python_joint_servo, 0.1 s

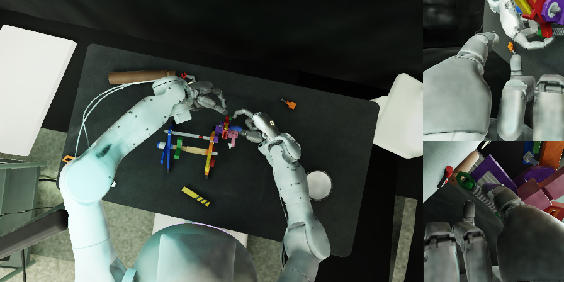R joints 44 -26 39 54 -86 4 30, 516 -48 70, -4 94 -33, -100 -2 5, 21, tips -48 -81 197, -44 -108 197, -27 -79 96, -7 -82 91, 12 -87 82. L joints 106 -22 -31 62 2 21 -26, 536 -4 209, -44 -76 -49, 60 16 -78, 31, tips -52 74 195, -50 114 195, -26 78 96, -7 82 92, 11 86 82. Camera 381 10 1287, 4 1 -100, 16 -99 0
right.servo_j([0.766, -0.461, 0.687, 0.951, -1.498, 0.065, 0.522])
right.gripper.move(0.021)
right.move_thumb(-0.048, -0.081, 0.197)
right.move_index(-0.044, -0.108, 0.197)
right.move_middle(-0.027, -0.079, 0.096)
right.move_ring(-0.007, -0.082, 0.091)
right.move_little(0.012, -0.087, 0.082)
left.servo_j([1.854, -0.386, -0.540, 1.075, 0.037, 0.371, -0.453])
left.gripper.move(0.031)
left.move_thumb(-0.052, 0.074, 0.195)
left.move_index(-0.050, 0.114, 0.195)
left.move_middle(-0.026, 0.078, 0.096)
left.move_ring(-0.007, 0.082, 0.092)
left.move_little(0.011, 0.086, 0.082)

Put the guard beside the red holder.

right.servo_j([0.765, -0.470, 0.690, 0.950, -1.495, 0.070, 0.530])
right.gripper.move(0.023)
right.move_thumb(-0.047, -0.082, 0.197)
right.move_index(-0.044, -0.107, 0.196)
left.servo_j([1.905, -0.376, -0.591, 1.079, 0.082, 0.389, -0.454])
left.gripper.move(0.034)
left.move_thumb(-0.051, 0.075, 0.195)
left.move_middle(-0.026, 0.078, 0.097)
